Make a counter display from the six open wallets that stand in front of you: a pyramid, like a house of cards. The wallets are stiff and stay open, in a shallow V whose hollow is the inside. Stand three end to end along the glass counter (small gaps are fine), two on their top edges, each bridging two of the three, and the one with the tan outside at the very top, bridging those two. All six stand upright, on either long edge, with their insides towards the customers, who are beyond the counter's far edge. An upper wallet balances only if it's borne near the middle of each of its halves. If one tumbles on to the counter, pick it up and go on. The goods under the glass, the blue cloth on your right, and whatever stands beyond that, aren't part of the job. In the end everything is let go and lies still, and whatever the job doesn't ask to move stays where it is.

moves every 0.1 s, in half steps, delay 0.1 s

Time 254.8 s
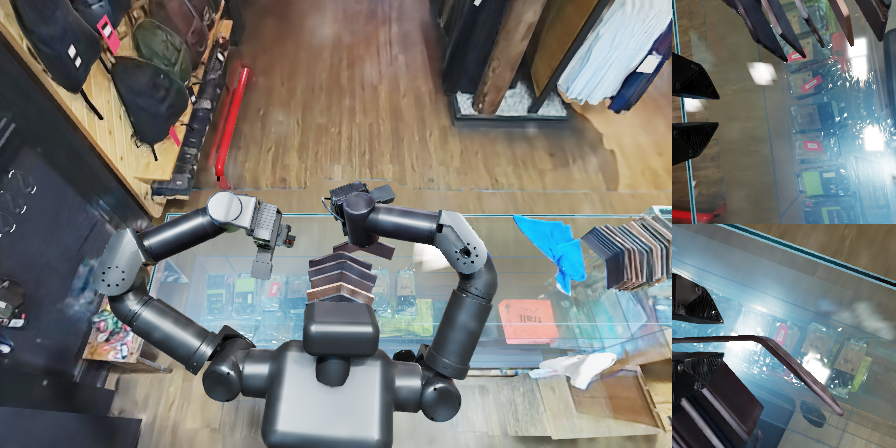C560 R513766383505600502537500407026e570683331 L461758376506596529402500519021e385695323

R528504508500496500500
R518510506
R510518502
R503522500
R503522500
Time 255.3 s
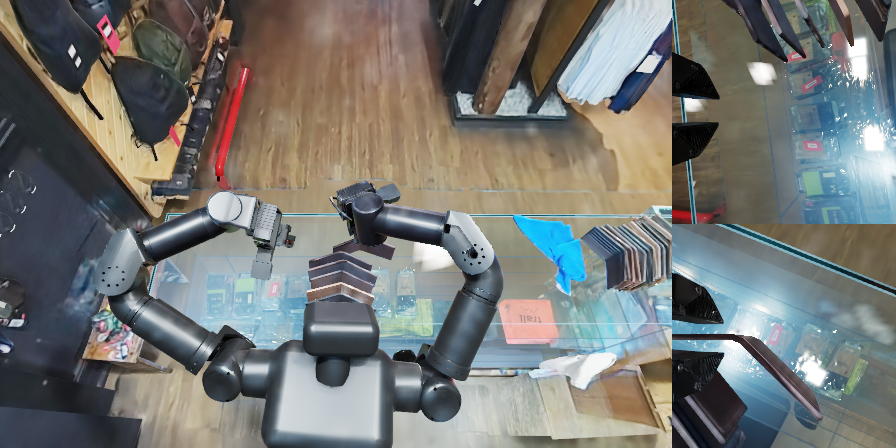C560 R517769384505600502539500408026e574684331 L461758376506596529402500519021e385695323

R503520500
R503520500
R503520500
R501520502
R500518500
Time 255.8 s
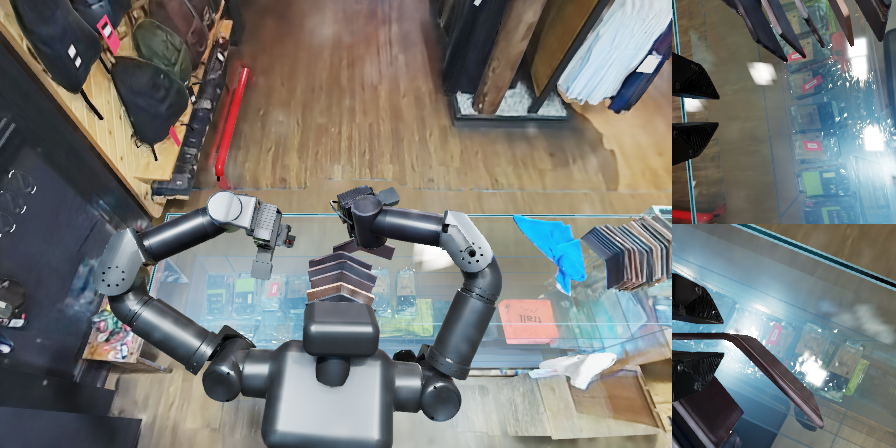C560 R517773384505600502539500408026e574686332 L461758376506596529402500519021e385695323

R500518500
R500512500500500500474
R502506499500500500474
R500502500500500500483
hold
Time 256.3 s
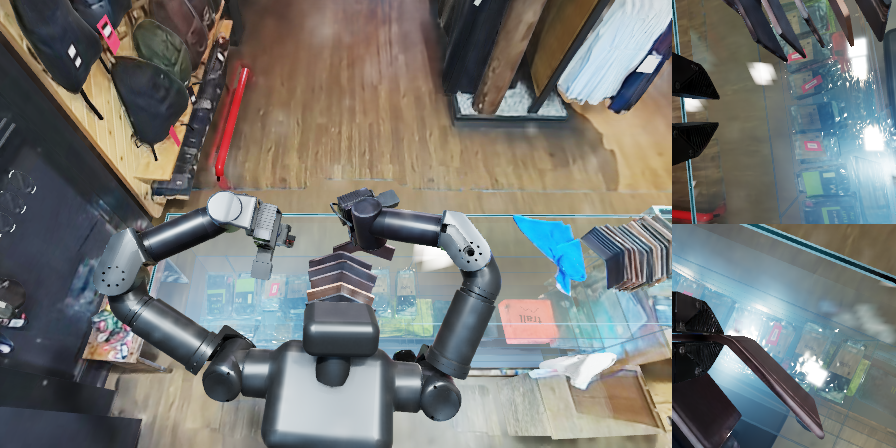C560 R517776384505600502539500408005e574686332 L461758376506596529402500519021e385695323

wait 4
R500484500
R500468500
R495436512
R489414522
R486398533
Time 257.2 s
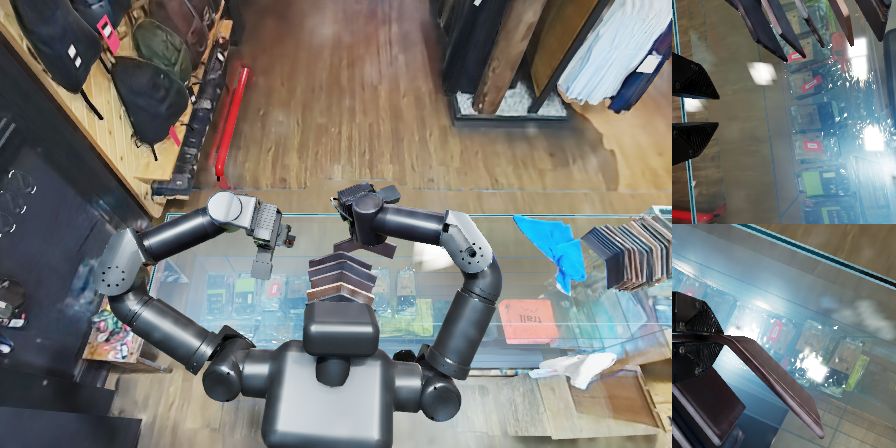C560 R517766385505600501538499408005e573683330 L461758376506596529402500519021e385695323

R484394534e464450478
R487412529e464454478
R495428525
R497464513
R497486505
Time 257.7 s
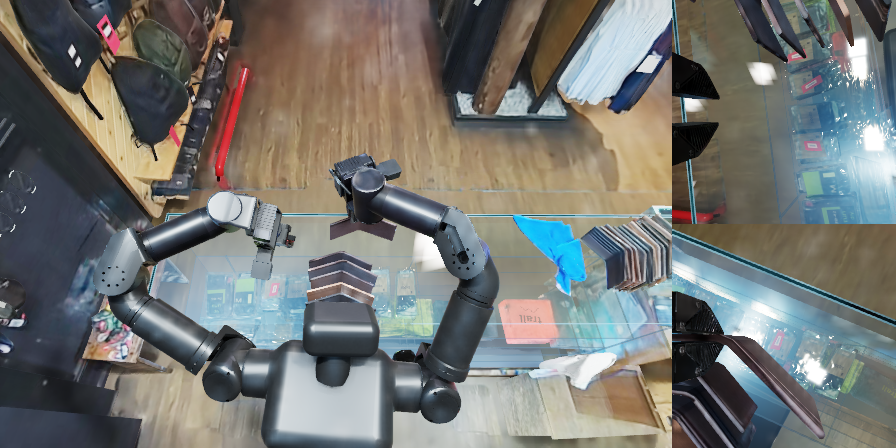C560 R515748391505600502538500408005e567675327 L461758376506596529402500519021e385695323

R497496500
hold
hold
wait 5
R501500507498514504496 L508502494500508500500
R500500513496528511496 L517502489503516500500
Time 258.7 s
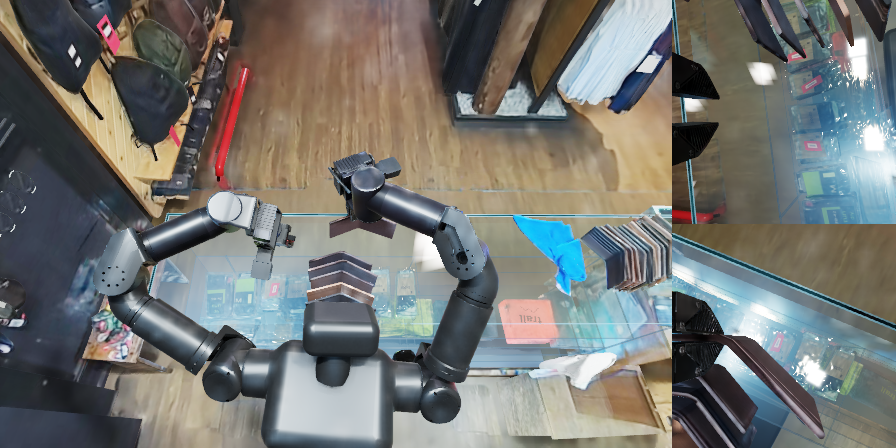C560 R514747391504600501535500406005e566675327 L462759375507595529402501521021e385695323

R501504517496534514496 L521504485503520500500
R501504517497536515496 L522504482503522500500
R500504516499536514496 L522504482504522499500
R502502514499534514496e493500501 L522502482504522499500
R502502514499534514496e496500501 L522502482503520500500
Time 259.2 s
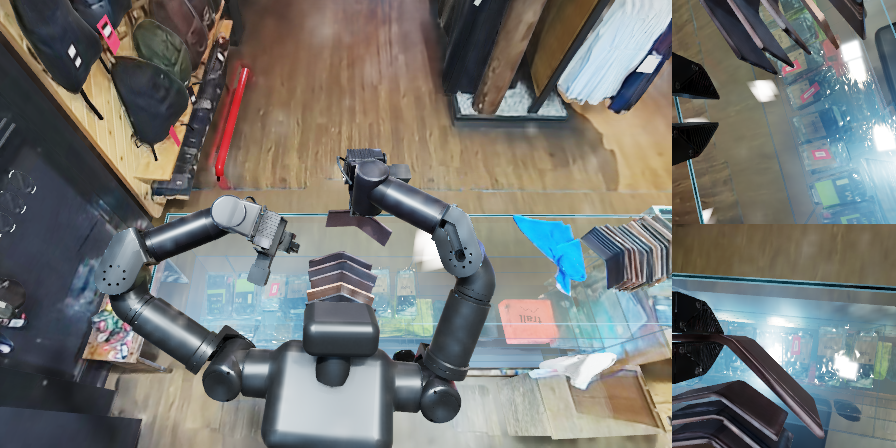C560 R514747394492600499507500400005e566677329 L467759372512594531407500537021e385695324

R508500519502536512496 L523502484503520500500
R503500516502536514496 L522504482502522499500
R502502514501536517496 L522504482502520499500
R502502514503534516496 L522504482503520497500
R503502513503534516496 L522504482504522499500
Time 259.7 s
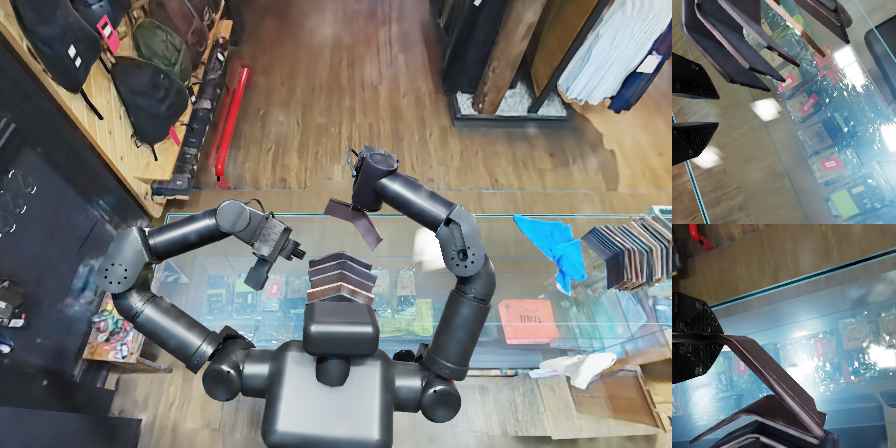C560 R514747398479597506473500404005e568679330 L473760367520593530416501554021e387695325

R502502512506534516496 L520504483503520500500
R503502513506534516496 L522504482502520499500
R500502510506534516496 L522504482502520499500
R502502509507534515496 L522504482502522499500
R501500507506534513496e523506496 L522504482502522499500
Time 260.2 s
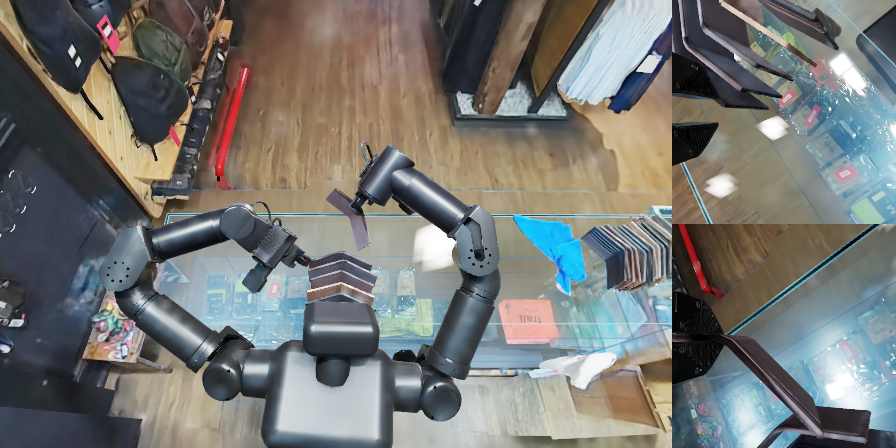C560 R514747401471594520447501415005e573683331 L477761364526592528426501567021e388695326

R502500509505536512496e519494489 L522504482502522499500
R516498516507538505496 L522504482502524499500
R515500511505538503496 L520504481502526499500
R509502508502538499496 L522502482502526499500
R512504505497538497496e491472486 L522502482503526497500
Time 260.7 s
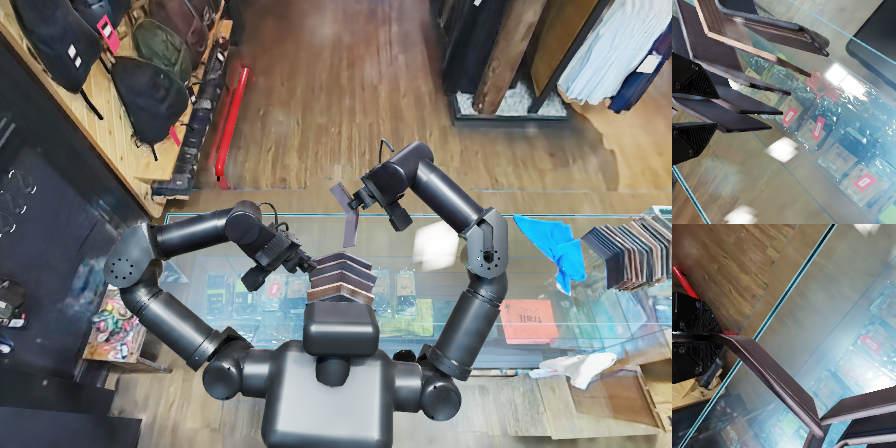C560 R513747402472590533422499437005e577684330 L483761359533591524442500581021e390696329

R511506504496536495496e480470488 L523502484502526496500
R515508503495536491496 L522504479500526497500
R509514498491536492496 L522504482502524499500
R509516498489536493496 L522504482502524499500
R509518498489536493496 L522506479500524500500
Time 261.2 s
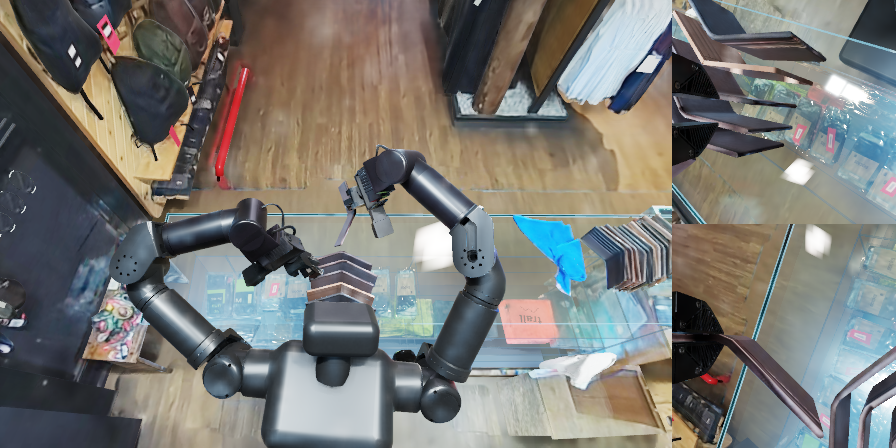C560 R513749402487594533405498469005e572679328 L489762355541590516463500593021e392698333

R506520498489536493496 L522506479500524500500
R505522496491536495496e491510510 L522504479498522501500
R506524495489536496496e499516511 L522504479498522501500
R498528488487534500496 L523504484498522501500
R500528490489534499496 L522504482498520501500
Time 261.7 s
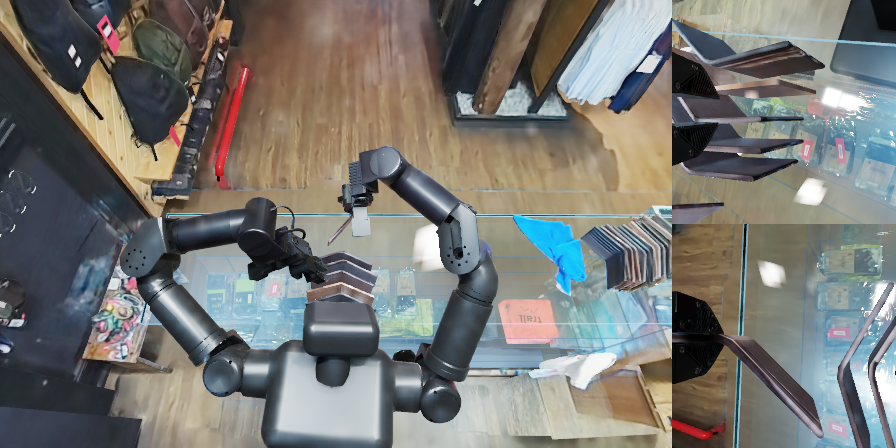C560 R513753401499596526400499502005e568679329 L494763350543590508483500598021e397699337

R501528489489534499496 L523504481500520503500e526484512
R502528490489534499496e505520512 L523504481499520506500e527478511
R501526489487534500496e509524514 L520502483502520506500
R493528485487534506496 L520502483501520507500
R498526488490536503496 L522502482499522506500
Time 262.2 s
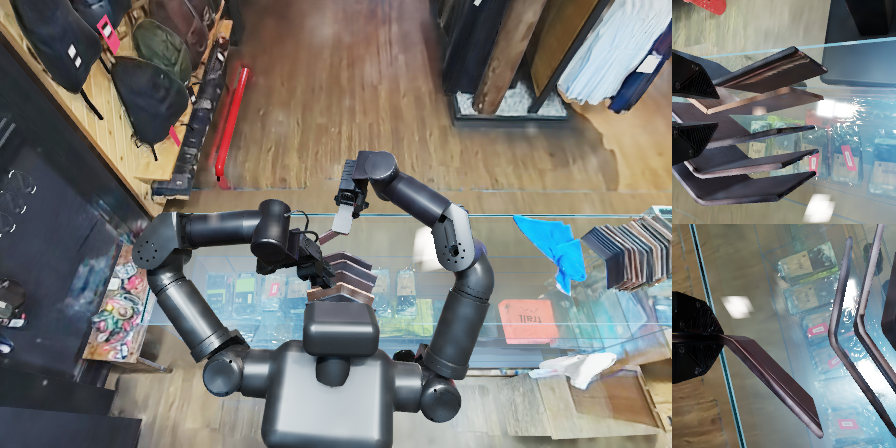C560 R512759399504599516406499533005e568682331 L499764346540592500500500600021e404697341

R500526487491536502496 L522502482501522507500e533474509
R500528487490534503496e508518509 L523504481501520507500e535464505
R498524488490534503496e512522511 L518502485503520510500
R497518490493520504496 L511502491502512506500
R497516490494518502496 L512500493501510504500
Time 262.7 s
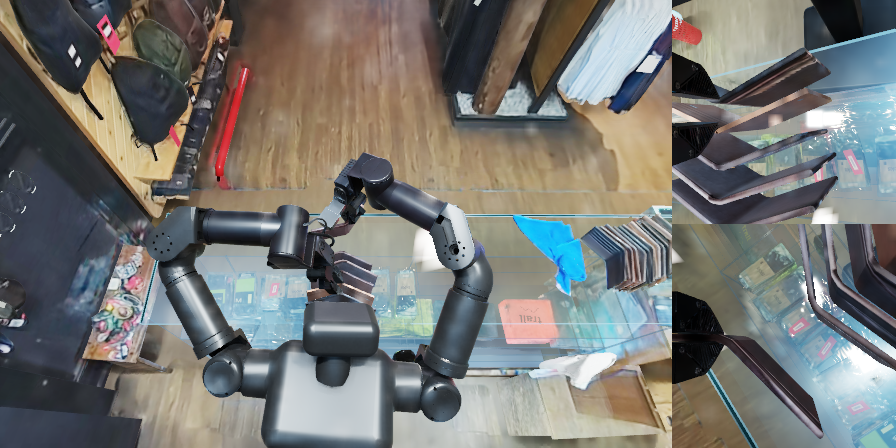C560 R512764397505600508419500558005e568684333 L503765342534594494516500599021e412693343

R501516492494524505496 L514502491502514506500e523468494
R501516492495522504496 L515502487502514506500e525460492
R501516492494520502496 L508502494504512507500
R499516493494520502496e512520508 L511502494502512506500
R499516493495518504496e515524508 L509502492502510506500
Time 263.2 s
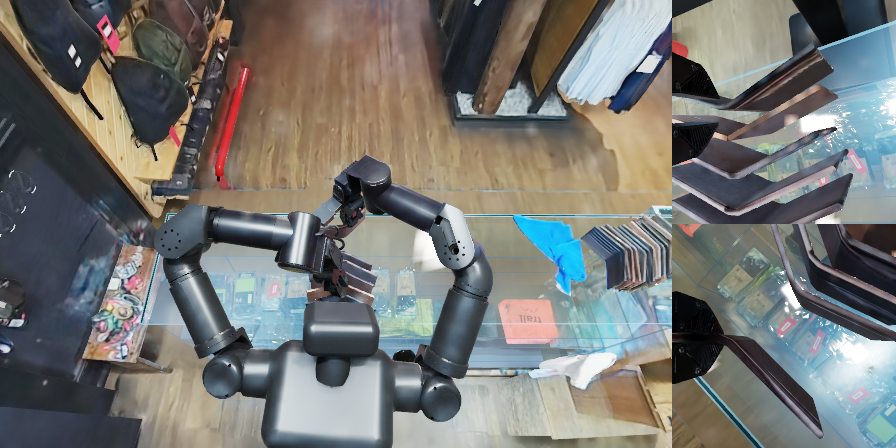C560 R511766396503600504431500572005e568685333 L506765340530595491526500597021e417688343

R495516488494516505496 L509502492501510504500e518472490
R499512493497514503496 L509502495503510503500e515468487
R498510494497514503496 L504502499504508505500
R499510493497512503496 L505502496503506503500
R499510496497510503496 L506502495503506503500
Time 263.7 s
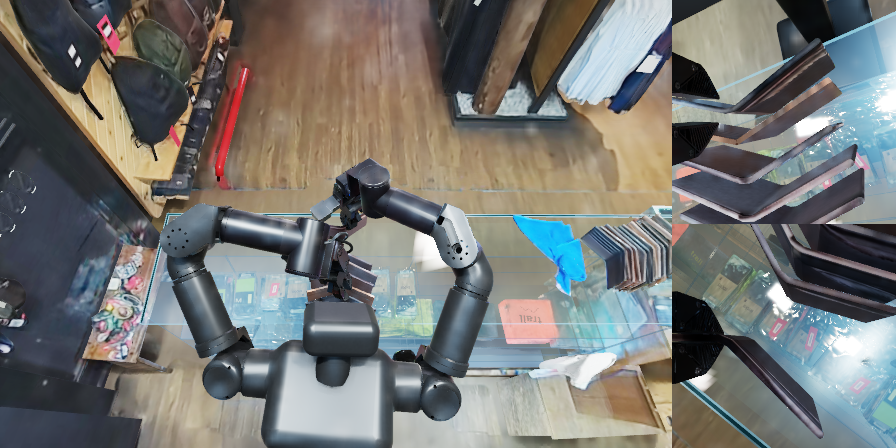C560 R511769395501600501442500581005e570688334 L508766338526596490534500594021e421684342

R498510494497510503496e511516504 L507500496503506503500
R499508496498510501496e512518505 L507500496501506504500
R499508493497506503496 L504500499e511482491
R499508493497506503496 L504500499501504502500e508482491
R502506496498508501496 L501500502
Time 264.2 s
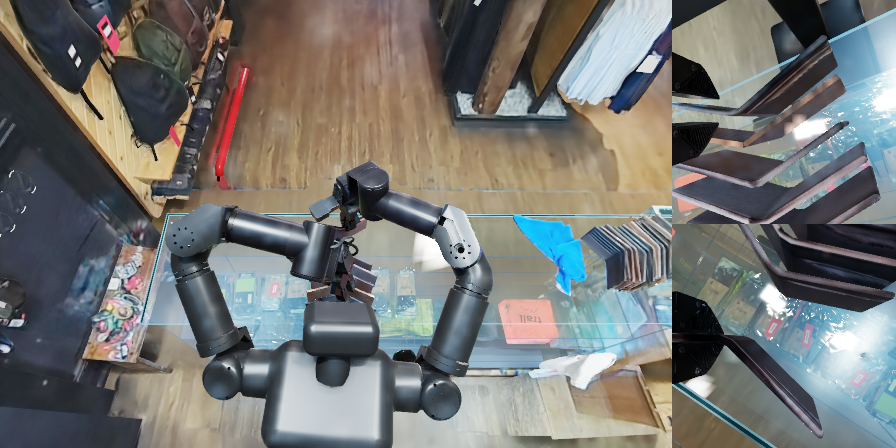C560 R510770395499600500448500586005e571690335 L510766337524597489538501592021e424683342

R501506494498506501496 L503502497503504503500
R501506494498506501496 L503502497503506503500
R500506497498506501496 L503502497501506502500
R500506497498506501496 L503502497
R500506497498508504496e511514504 L505502496501504502500
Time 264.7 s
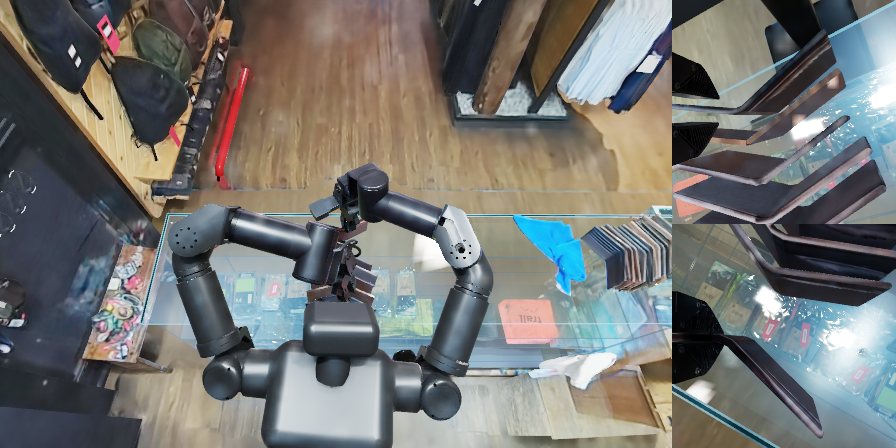C560 R510771394498600499453500589005e571690335 L510766336522597490541500591021e426681342

R499506496498508504496e511516504 L505502496
R499508493497506503496 L505502496500504503500
R499508493498506501496 L505500496500506503500
R501506494498506501496 L506500498
R502504496
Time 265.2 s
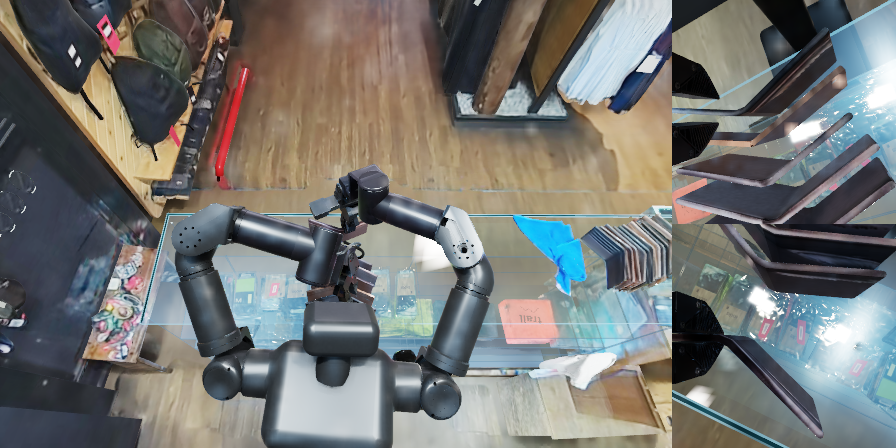C560 R510772394496600499459499591005e572692335 L511767336520597489545501589021e428681342

R502504499
hold
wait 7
R499508498 L497510503
R495516497 L494520505
R496516495 L493526501
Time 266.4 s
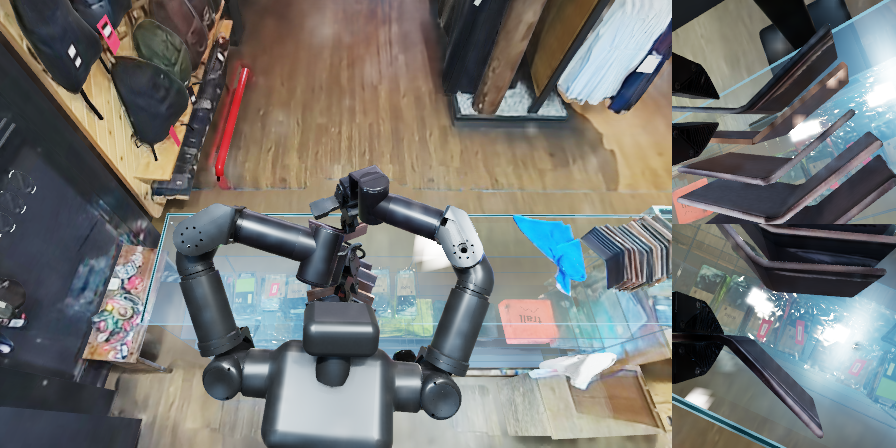C560 R510774394495600499460499592005e573693336 L511768336520597490545500589021e428682343

R498514494 L494524499
R499508496 L497522497
R500504497 L497520497
R499502498500500500524 L496520495
R499502498500500500524e504512505 L496522495
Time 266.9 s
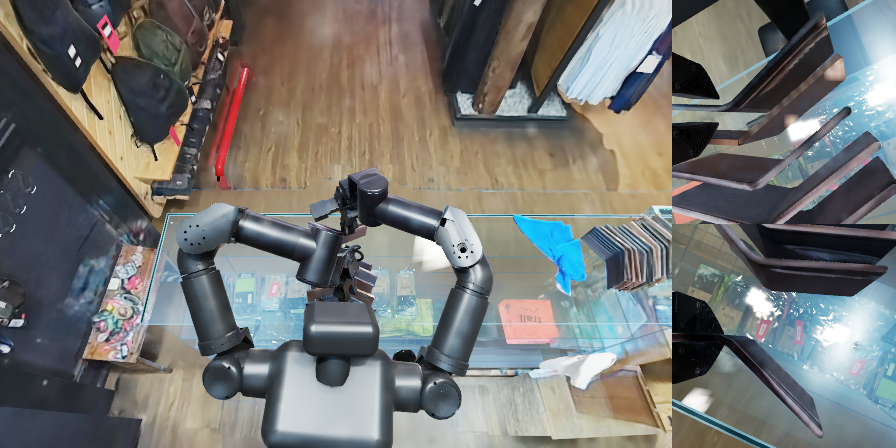C560 R509775393495600499460499592007e573694336 L511772337521597490545500589021e428684344

R500502497499500498520e504514505 L497520497
R498504494497498500507 L497516497
L497508497501502502479
L497504497501502502479
L497502497500500500486
